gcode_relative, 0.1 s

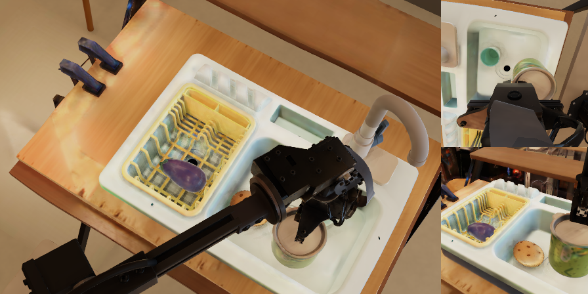R 283 -160 149, 0 0 -100, -100 -9 0, 9. Camera 52 -165 790, 36 20 -91, 48 -87 0

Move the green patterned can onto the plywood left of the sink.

G91 G1 X4.2 Y15.4 Z-0.8 A0.2 B0.3 C0.1 S0.0
